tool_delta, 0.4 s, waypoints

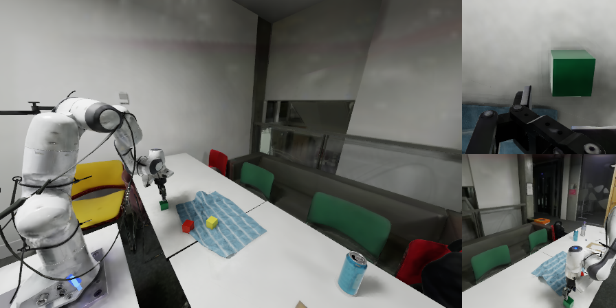R -450 618 899, 1 100 0, -56 0 83, 88. Camera 708, 1 31 95, 100 -3 0

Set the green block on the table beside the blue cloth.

R502504562499502501500
